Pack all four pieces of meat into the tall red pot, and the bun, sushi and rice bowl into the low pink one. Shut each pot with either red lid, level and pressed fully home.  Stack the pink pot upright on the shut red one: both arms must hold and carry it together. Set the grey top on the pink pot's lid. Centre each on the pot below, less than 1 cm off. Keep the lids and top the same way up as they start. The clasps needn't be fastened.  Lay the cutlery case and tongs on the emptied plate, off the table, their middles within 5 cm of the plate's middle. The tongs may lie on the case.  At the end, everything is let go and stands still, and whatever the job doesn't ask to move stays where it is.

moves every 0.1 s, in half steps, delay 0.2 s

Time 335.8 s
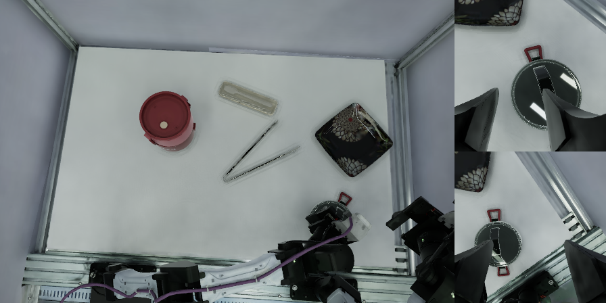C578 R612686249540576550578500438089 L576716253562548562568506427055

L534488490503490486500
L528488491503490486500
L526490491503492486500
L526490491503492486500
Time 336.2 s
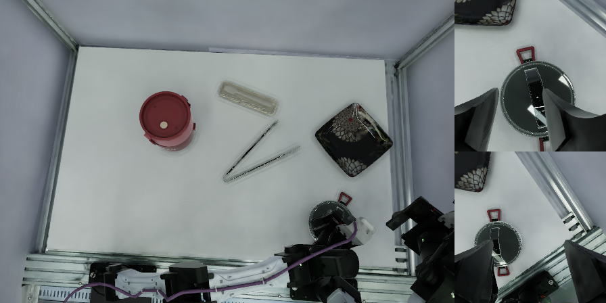C578 R612686249540576550578500438089 L580720251562547563569505428055

L524492491503492486500
L522494493503492488500
L520488493503492488500
L518484493503492488500
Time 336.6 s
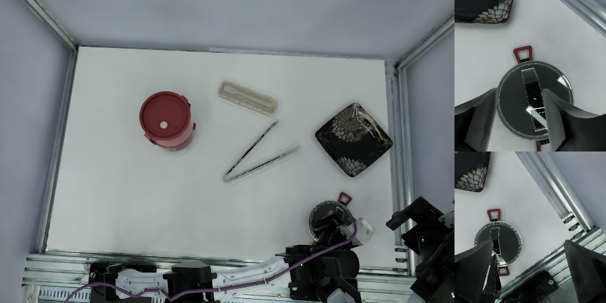C578 R612686249540576550578500438089 L581722250562546563569505428055

L516480493503492488500
L516478493503492488500
L514480493504494490500
L514480493504494490500
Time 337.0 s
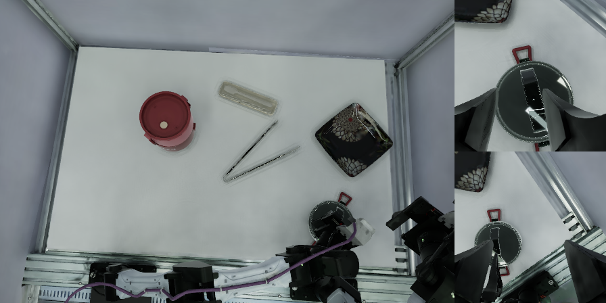C578 R612686249540576550578500438089 L582723250562546563570504429055

L514482493504494490500
L514482493504494492500
L512482493504494492500
L512484493504494492500
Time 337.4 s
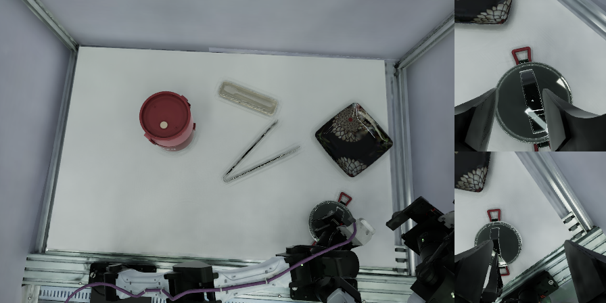C578 R612686249540576550578500438089 L582722250563545564570504429055

L512484493504494492500
L512484493504494492500
L512484493504494492500
L512484493504494492500
L512484493502494492500
L510486496502496494500
L506488500500496496500
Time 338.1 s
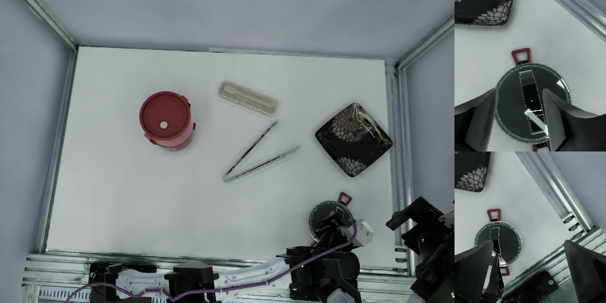C578 R612686249540576550578500438089 L583722250562544565571504429055

L502492504
L500494506
L498498504
L498502504
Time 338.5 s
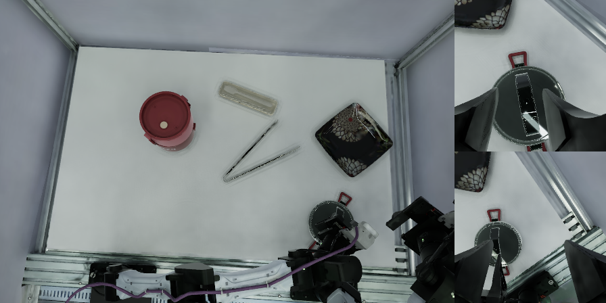C578 R612686249540576550578500438089 L584720249563542566571502430055

L498502504
L498500504
L498500504
L498500504
L498500504
L496500504
L496500504
L498500504
L498508502
L500514500500496500500
L504532498
L508550494500492500500
L508562492500494500500
L506560494500494500500
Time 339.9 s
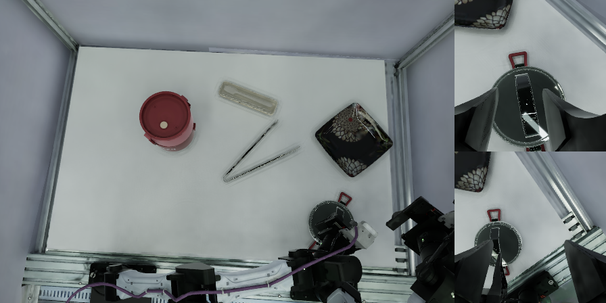C578 R612686249540576550578500438089 L584723249562542567573502431055

L506544496
L502524502
L500522504
L496526504
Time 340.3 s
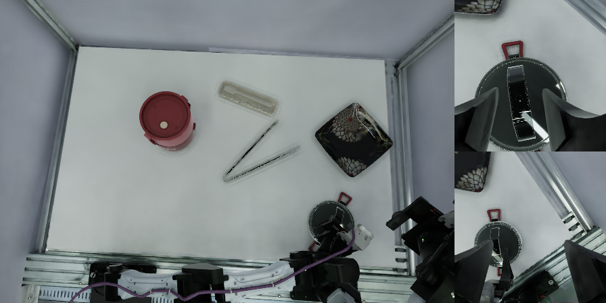C578 R612686249540576550578500438089 L585731248561542567573503432055

L494534502
L492542502
L490546502498498506500
L490546500498498506500
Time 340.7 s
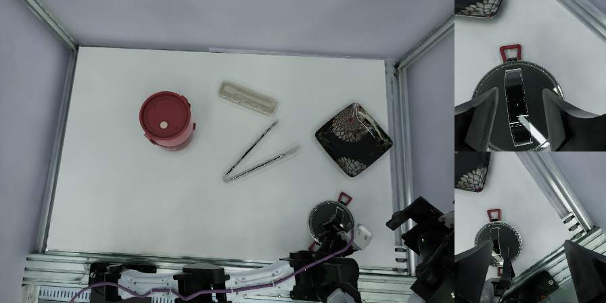C578 R612686249540576550578500438089 L586731248562540568574501433055

L490546500498498506500
L490536500
L488532501
L488528501
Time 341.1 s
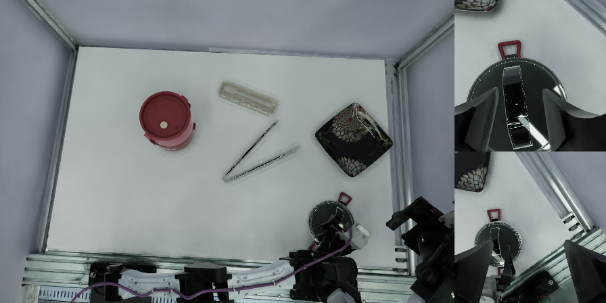C578 R612686249540576550578500438089 L587734248561540568574501433055

L488526501
L488524501
L488522501
L488524501500500506500
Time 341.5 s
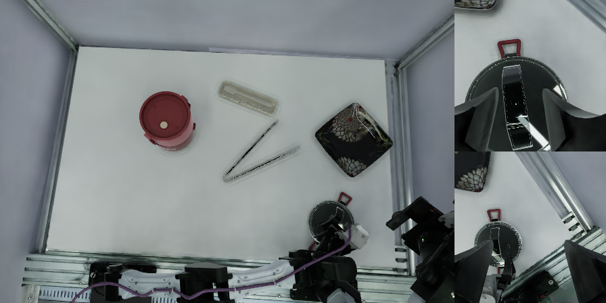C578 R612686249540576550578500438089 L587735248561540568574501433055

L488524501500500506500
L488522501500500506500
L490520500500500506500
L490518500498500506500
L490518500498500506500
L490518500500500506500
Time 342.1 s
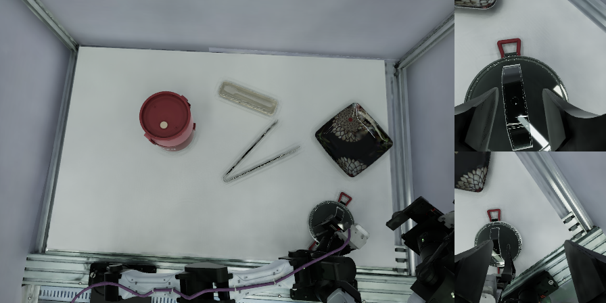C578 R612686249540576550578500438089 L586735248561540568574501433055

L490518500500500506500
L490518500500500506500
L490518500498500506500
L490520500498500506500
L490518500498500506500
L490518500500500506500
L490518500500500506500
L490518500500500506500
L490518500
L490516500
L492514500
L494506500
L496504500
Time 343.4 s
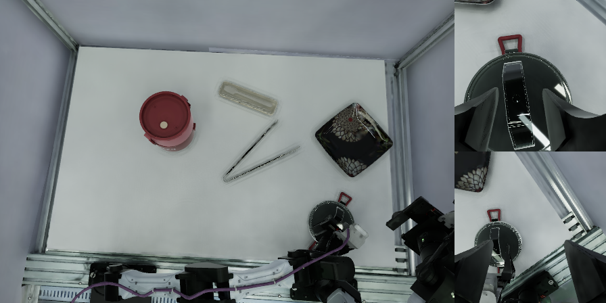C578 R612686249540576550578500438089 L586737248561541568574501433055

L496506500
L496504500500500502460
L496504500500500502460
L496504500500500502460
L496506500498500504476
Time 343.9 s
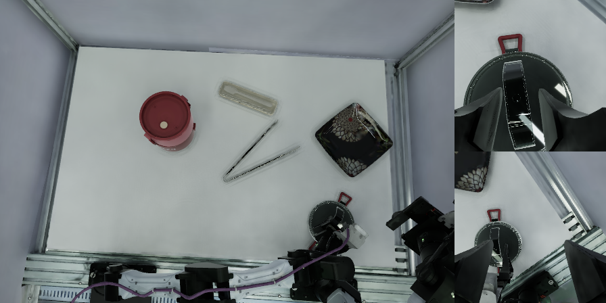C578 R612686249540576550578500438089 L586737248561541568574501433035

L496506500498500504476
L496504500498500502476
hold
hold
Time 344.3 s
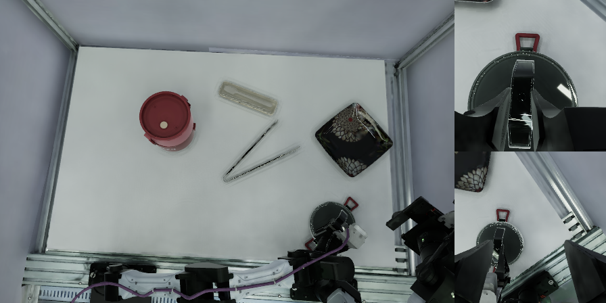C578 R612686249540576550578500438089 L585737248560541568574502433024

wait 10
L498496500
L498492500
L498476498
L498460498
L488438503
L478416509500498502490
L457396520
L441378529504496496490
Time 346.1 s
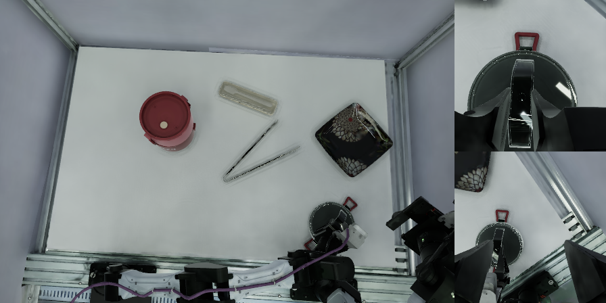C578 R612686249540576550578500438089 L584737247559543568574503433024

L432372541504494490490
L435366553505492484490
L439376557505492480490
L441388553507492480490
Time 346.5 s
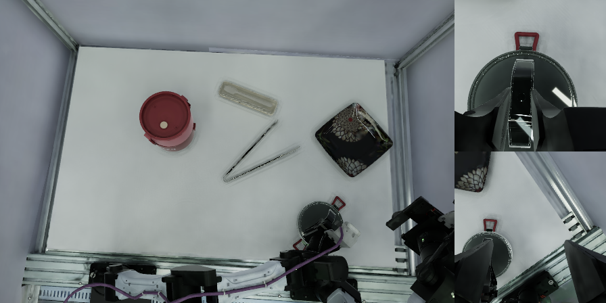C578 R612686249540576550578500438089 L574731249555549568575507434024

L442396549507494482490
L442396547507494482490
L468404538509496482490
L464402542509496482490
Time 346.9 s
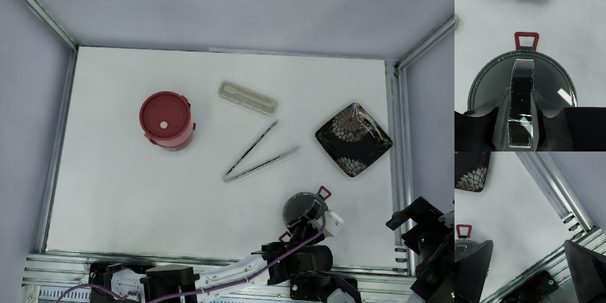C578 R612686249540576550578500438089 L561724255552549570578507437024

L460402542509496482490
L440406545509496486490
L458410540509498484490
L460404544511498483490
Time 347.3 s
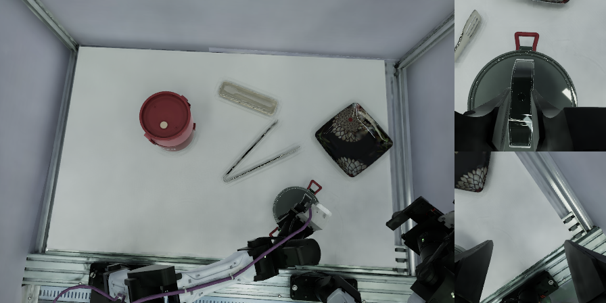C578 R612686249540576550578500438089 L552719259551549571580505440024

L458406542511498483490
L442412545509496488490
L458418538509498488490
L456414540511498487490
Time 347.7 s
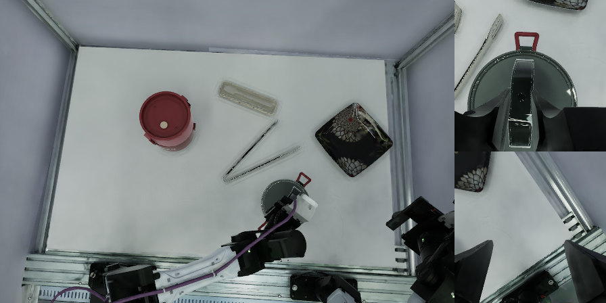C578 R612686249540576550578500438089 L543713264549548572581504442024

L450420538509498490490
L434426541510498492490
L452430536510498492490
L450424538510498492490
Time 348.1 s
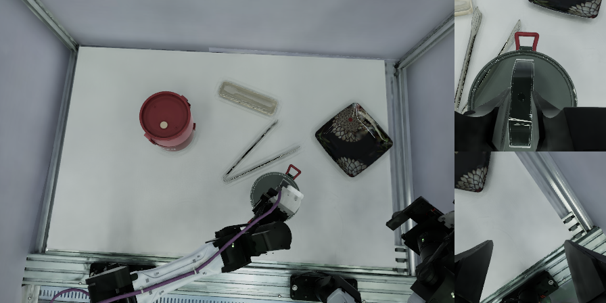C578 R612686249540576550578500438089 L534707269548547574583503444024

L448426535510498494490
L432430539508498496490
L444438535510498496490
L444434537510498494490
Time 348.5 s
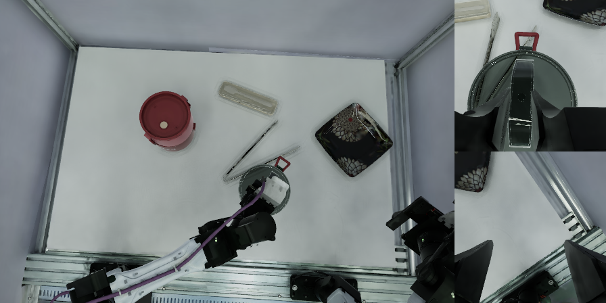C578 R612686249540576550578500438089 L526702273547546575584501446024

L446436533510500496490
L432436537508500498490
L446440535510498498490
L446436533510500496490
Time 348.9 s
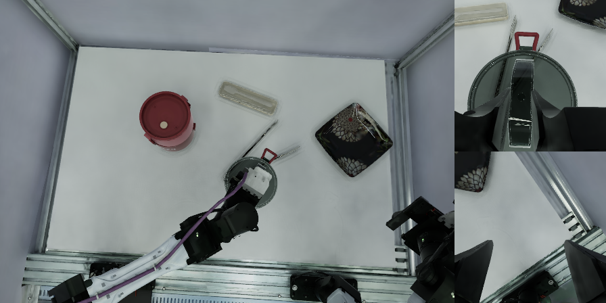C578 R612686249540576550578500438089 L516697278545546576586501449024

L445438531510500496490
L432440537508500498490
L444444533510498498490
L444442533510500498490
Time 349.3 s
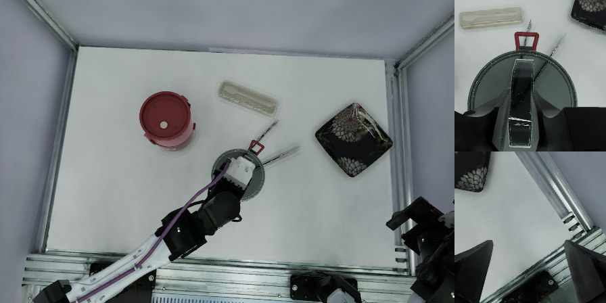C578 R612686249540576550578500438089 L507692283543546578587500451024

L443444529510502498490
L430444535508500500490
L444448533510500500490
L443448531512500497490
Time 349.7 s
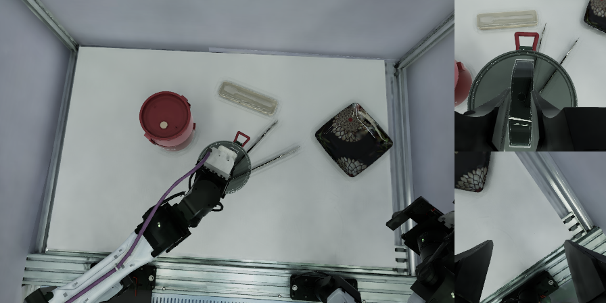C578 R612686249540576550578500438089 L497688287541546579589500454024

L445452531512504497490
L432450537512502497490
L416456546512498497490
L418462544512500499490
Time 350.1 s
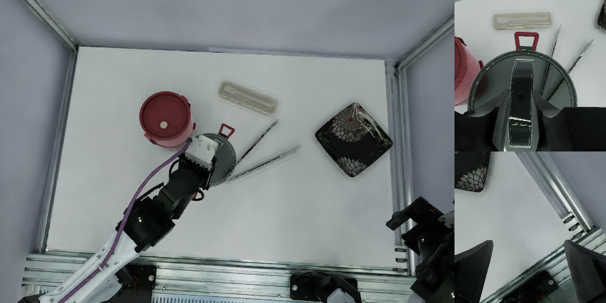C578 R612686249540576550578500438089 L487685292538546580590500457024

L426470540512502499490
L428480540512504499490
L434482537512504499490
L444478535514506499490
